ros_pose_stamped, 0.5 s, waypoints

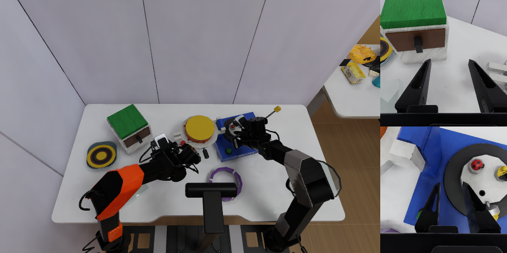R 406 -164 94, 61 41 -68, 54 -84 -2, 32. L 332 156 162, 83 42 -37, 47 -88 4, 53. Camera -81 49 943, 53 -2 -85, -1 -100 2
right_pose: {position: {x: 0.4058, y: -0.1641, z: 0.0943}, orientation: {x: -0.881, y: -0.252, z: -0.382, w: 0.123}}
right_gripper: {position: 0.0317}
left_pose: {position: {x: 0.3318, y: 0.1562, z: 0.1624}, orientation: {x: -0.802, y: -0.210, z: -0.546, w: 0.120}}
left_gripper: {position: 0.0528}

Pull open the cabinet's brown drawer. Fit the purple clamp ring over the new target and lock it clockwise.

right_pose: {position: {x: 0.3273, y: -0.1543, z: 0.0971}, orientation: {x: -0.799, y: -0.416, z: -0.381, w: 0.208}}
right_gripper: {position: 0.0320}
left_pose: {position: {x: 0.3458, y: 0.2310, z: 0.1295}, orientation: {x: -0.862, y: -0.283, z: -0.399, w: 0.134}}
left_gripper: {position: 0.0382}
